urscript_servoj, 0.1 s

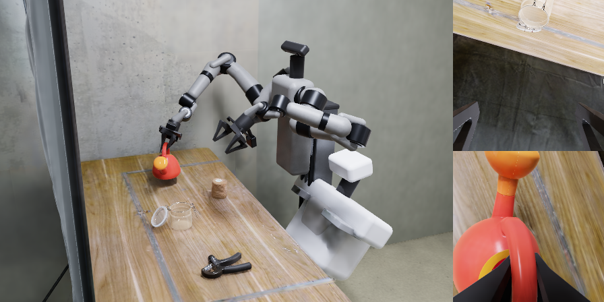R joints 41 143 52 -120 80 10 -14, 521 -180 159, 51 39 -77, 85 -40 36, 17. L joints 49 87 97 -147 -19 -33 -59, 401 225 301, 76 -2 -65, -15 97 -21, 89. Camera 942 1686 845, -34 -88 -34, -93 36 0
servoj([0.7102, 2.4900, 0.9089, -2.0873, 1.3906, 0.1820, -0.2391]) # right
rq_move(208) # right
servoj([0.8572, 1.5116, 1.6867, -2.5575, -0.3351, -0.5812, -1.0379]) # left
rq_move(3) # left

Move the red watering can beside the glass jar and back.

servoj([0.6749, 2.4114, 0.8543, -2.1162, 1.3693, 0.2142, -0.2198]) # right
rq_move(255) # right
servoj([0.8859, 1.5837, 1.6223, -2.5357, -0.4266, -0.5541, -0.9840]) # left
rq_move(1) # left
